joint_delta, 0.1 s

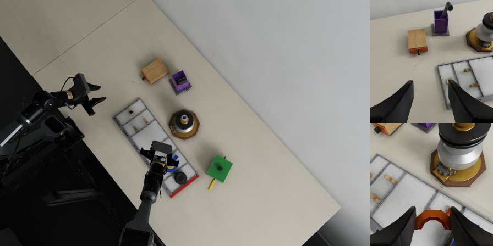R joints 42 98 -45 5 1 5, 299 -27 104, 48 43 -76, 54 -83 -14, 43. L joints 10 44 -31 -25 39 36, 229 284 227, 73 -14 -67, -20 -98 -1, 45. Camera 278 -204 1387, 12 16 -98, 79 -61 0

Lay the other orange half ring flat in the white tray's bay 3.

R544515559769412262494 L500500500500500500501
